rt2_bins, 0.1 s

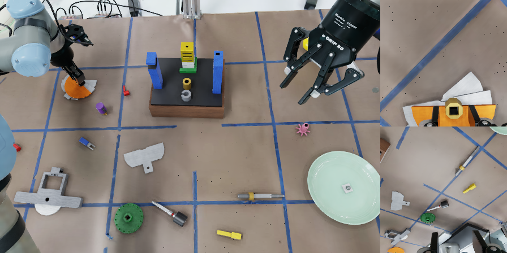R 455 -202 351, -35 42 -84, -80 -60 2, 43. L 722 385 36, 1 0 -100, -69 -73 -1, 37. Camera 177 -28 802, 42 4 -91, -1 -100 -5

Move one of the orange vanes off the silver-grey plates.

0 128 128 128 128 128 128 131 128 128 127 128 128 128 147
